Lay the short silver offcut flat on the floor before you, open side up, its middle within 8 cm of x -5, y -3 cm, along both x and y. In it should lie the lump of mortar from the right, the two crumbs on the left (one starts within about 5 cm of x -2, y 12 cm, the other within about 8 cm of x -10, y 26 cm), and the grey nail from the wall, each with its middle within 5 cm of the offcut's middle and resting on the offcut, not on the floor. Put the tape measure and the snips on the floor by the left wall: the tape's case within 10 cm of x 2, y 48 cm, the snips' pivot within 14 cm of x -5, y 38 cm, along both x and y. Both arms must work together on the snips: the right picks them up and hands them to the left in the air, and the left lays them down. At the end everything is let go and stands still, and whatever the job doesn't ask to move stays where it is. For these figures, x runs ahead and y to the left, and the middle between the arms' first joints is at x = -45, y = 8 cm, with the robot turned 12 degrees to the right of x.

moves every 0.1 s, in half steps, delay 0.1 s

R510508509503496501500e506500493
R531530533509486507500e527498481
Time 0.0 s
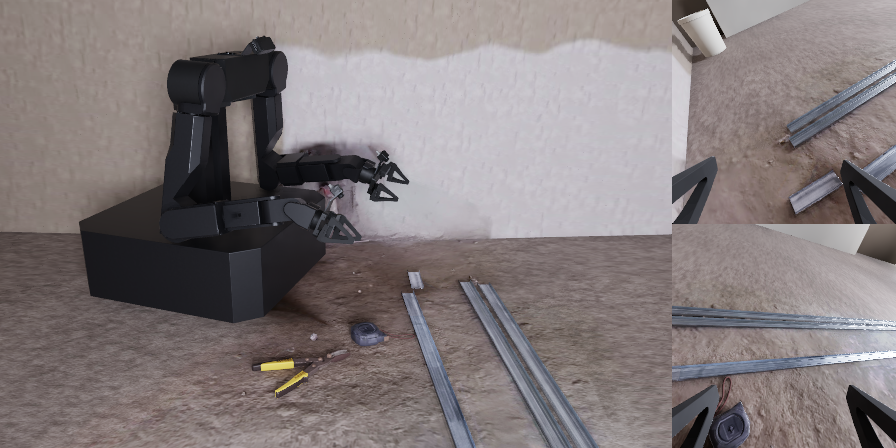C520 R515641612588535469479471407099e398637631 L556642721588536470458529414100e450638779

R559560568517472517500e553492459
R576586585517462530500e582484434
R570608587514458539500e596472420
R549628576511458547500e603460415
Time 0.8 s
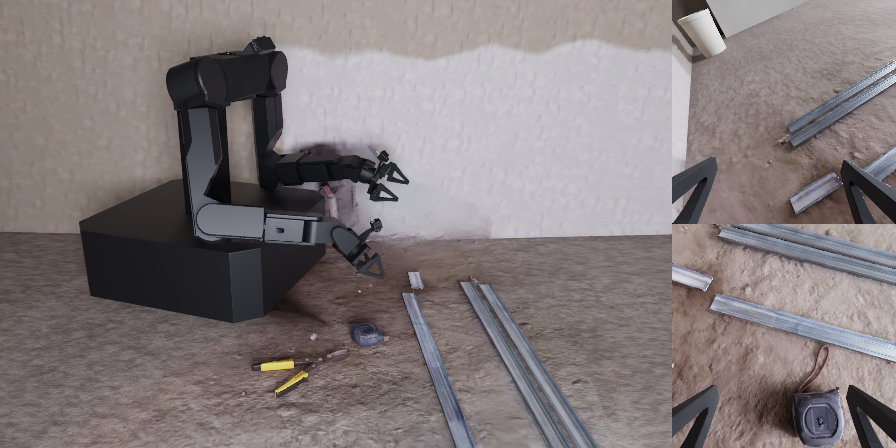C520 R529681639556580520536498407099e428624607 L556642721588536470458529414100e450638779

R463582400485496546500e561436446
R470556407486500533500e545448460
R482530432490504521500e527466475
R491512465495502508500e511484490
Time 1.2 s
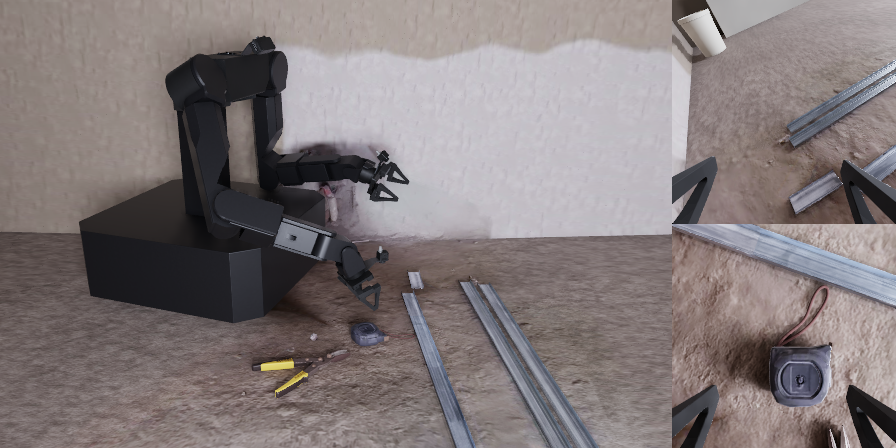C520 R522693624535593514538500408099e438614599 L556642721588536470458529414100e450638779

R502500489
R502498493
R504498492
R504498492
R504498492
R504498492
R502498495
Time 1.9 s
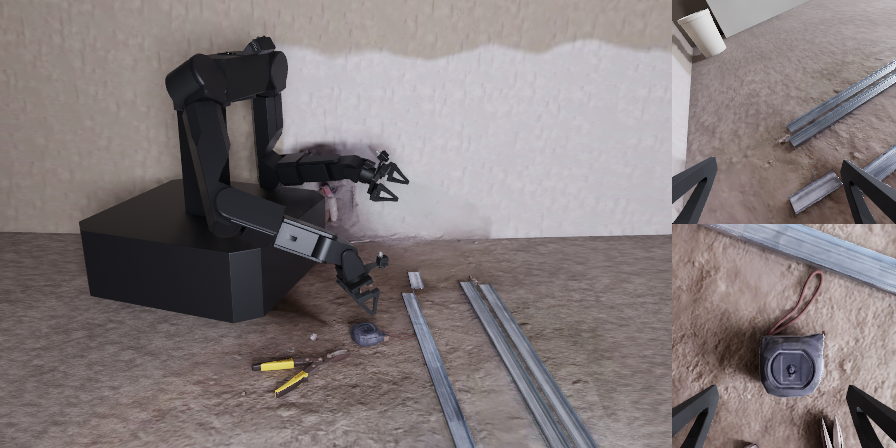C520 R522693623534593514538500408099e439613598 L556642721588536470458529414100e450638779

R500498496
hold
R499502498 L502508499503504503500
R500504500 L504516499508506504500
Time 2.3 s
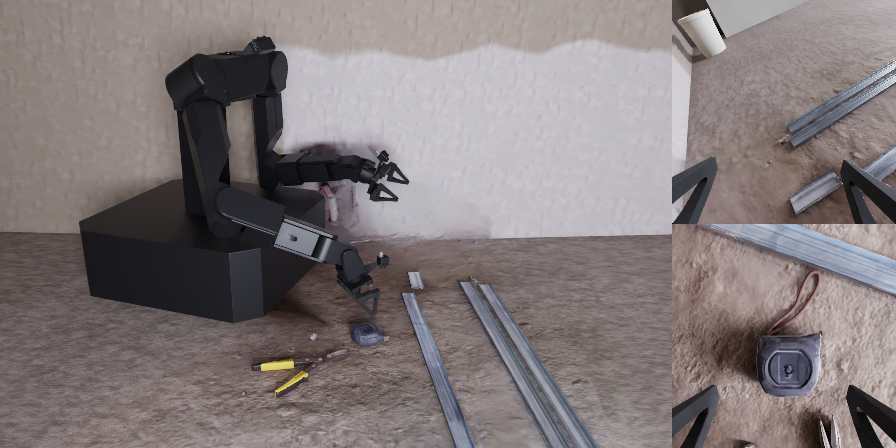C520 R522693622534593513538499407099e439613598 L556642720588536469458529414100e451637780

R500508500 L511534500516512509500
R501512502 L516548496522518513500
R501514504 L524552495524522513493
R503516508 L523558494524522514493
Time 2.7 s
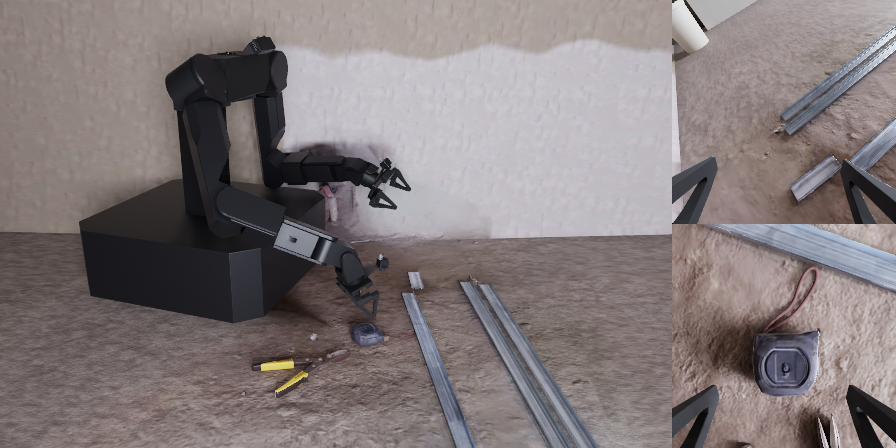C520 R521695620534593513537500407099e439613598 L557651719581547464445536424096e457635783

R503516509 L523562498528522518492
R505516513 L522562496528522518500
R508514521 L523560500527522516494
R509514524 L523562500527522516500
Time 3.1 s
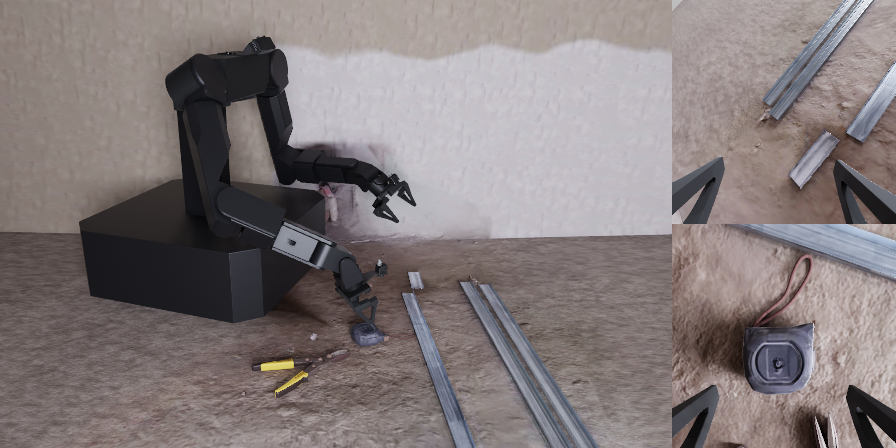C520 R521698618533593512536499407099e439613598 L560661717569561462431540439087e467632786

R509514524 L522564502527522516494
R508516523 L522566502527522516500
R508518521 L523568504530522517495
R508516523503498501500 L524570506530520517500
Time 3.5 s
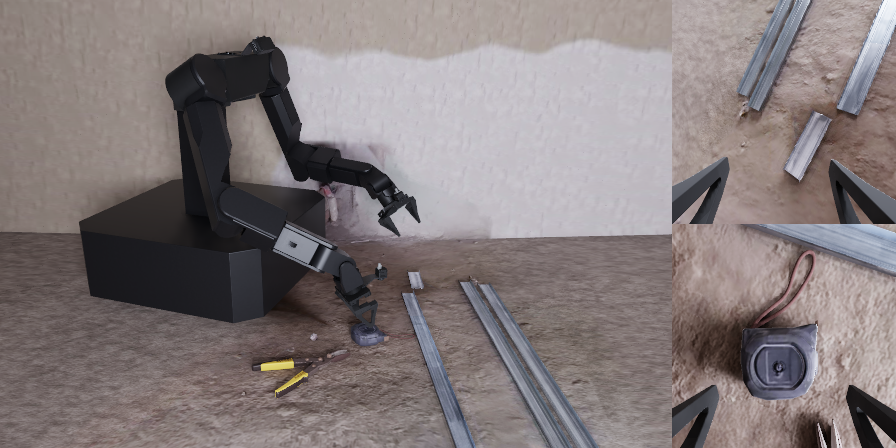C520 R521701619534593513536499407099e441613599 L562676714552577463416539462079e481628784

R508516521 L524570508529520515494
R510514522 L521572510528520518500
R508516523 L519572506530520517494
R508514523 L520568501527520516500
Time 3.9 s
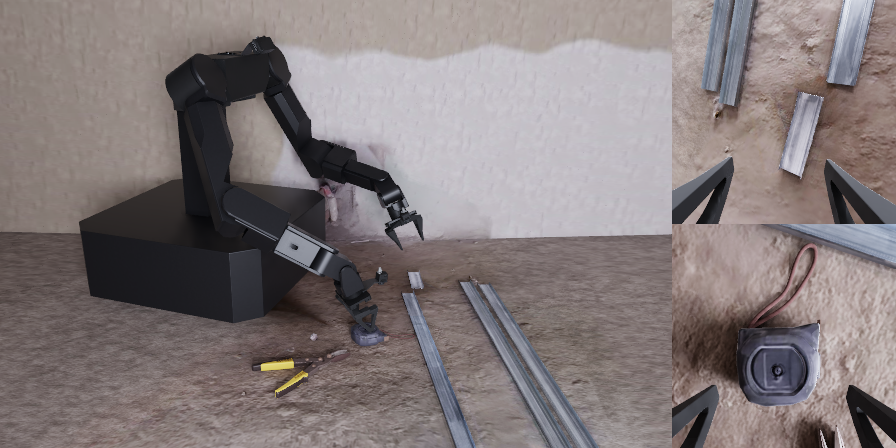C520 R521704619533593513536500407099e442614601 L566689716539588473408535484071e493623779

R508508523 L509544490515512512500
R508504523 L501538487512508510500
R510504522 L499542492512512509500
R511504524 L507538489512510509500
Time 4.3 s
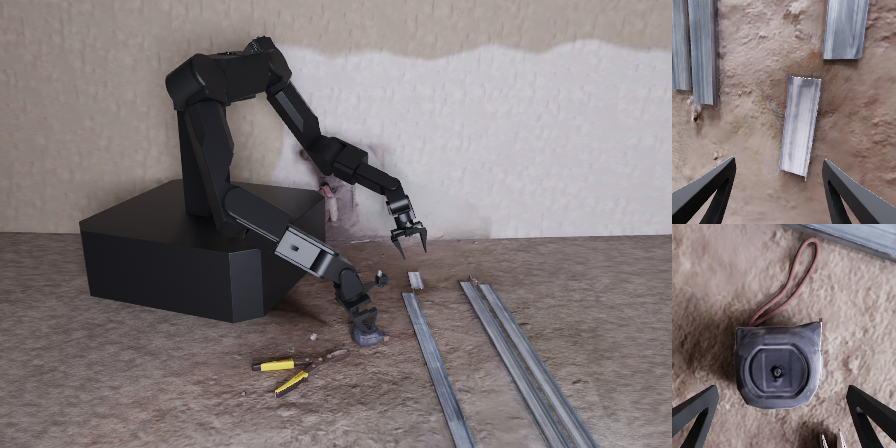C520 R521705618533594513536500407099e443614601 L567698715530593478405530495069e502619772

R509502524 L505522492508506505500
R509500524 L502518493505504502500
R509500524 L498520494
R509500524 L498520490
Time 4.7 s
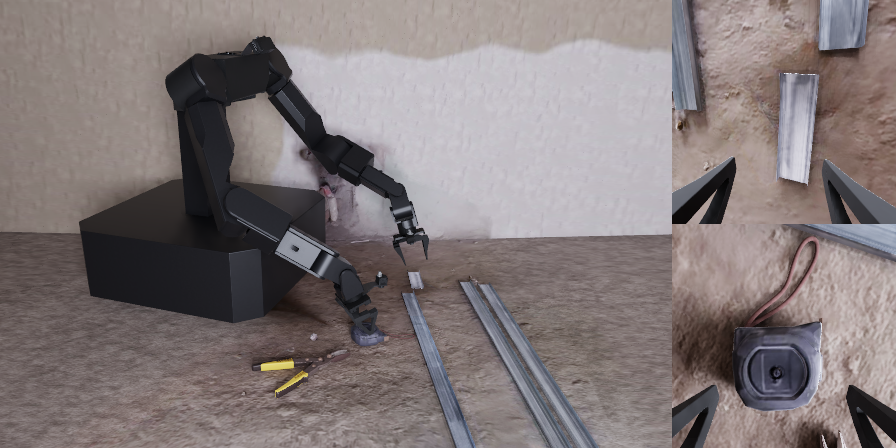C520 R521705619533594513536500407099e444614602 L568703716527594481404527499069e506617767

R508500521 L503514486503502501500
R504500511 L503510486
L504508488
L501512491
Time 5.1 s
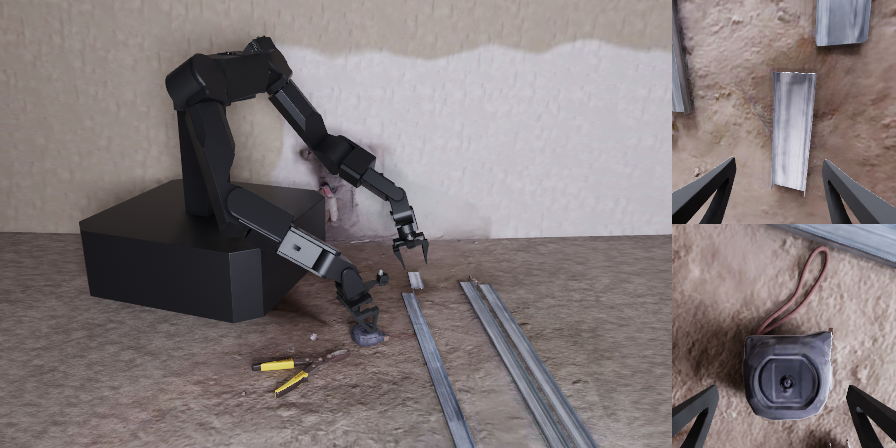C520 R522705621533593514537501407099e444615603 L568706715526595482404527499069e507616764

L501508491
L502500489
L503496486
L503496486
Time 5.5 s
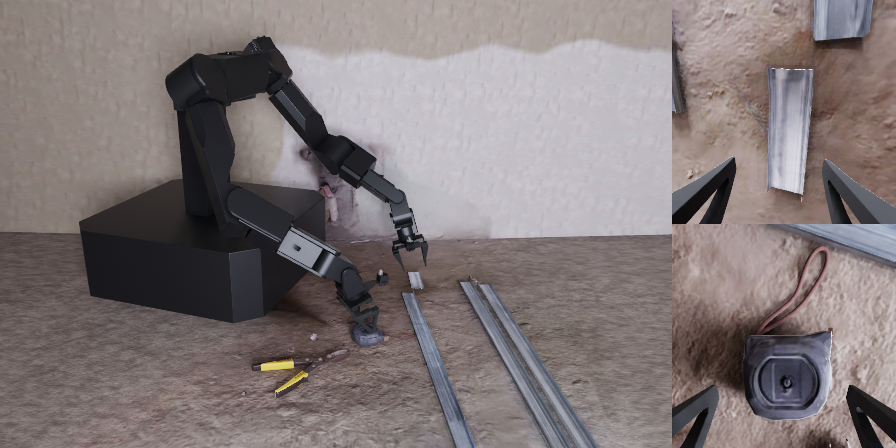C520 R522705621533593514537501407099e444615603 L568707715526595482404526499069e508616763

L503496486
L504496488
L502498495
hold
hold
